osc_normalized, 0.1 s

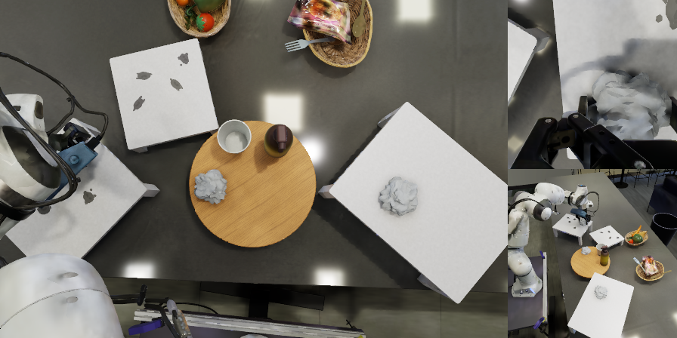R 484 441 120, -1 1 -100, -76 65 2, 78. Camera 425 20 899, 8 2 -100, 8 -100 -1

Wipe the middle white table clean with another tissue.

[-0.036, 0.067, -0.002, 0.000, 0.000, 0.000, 0.12]
